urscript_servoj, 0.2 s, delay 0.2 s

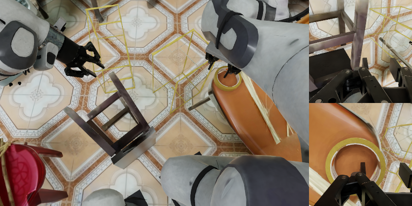R joints -33 -24 -12 -146 -2 117 19, 268 -405 442, -6 12 -99, 89 45 1, 56. L joints 68 52 -90 -118 24 112 142, 499 -35 436, -24 -43 -87, 12 -90 42, 39. Camera 66 -17 1058, 32 -19 -93, -52 -86 0
servoj([-0.5781, -0.4106, -0.2063, -2.5534, -0.0310, 2.0333, 0.3303]) # right
rq_move(93) # right
servoj([1.1948, 0.9140, -1.5628, -2.0558, 0.4214, 1.9621, 2.4785]) # left
rq_move(142) # left

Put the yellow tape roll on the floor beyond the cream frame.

servoj([-0.5774, -0.3923, -0.2087, -2.5582, -0.0308, 2.0513, 0.3301]) # right
rq_move(92) # right
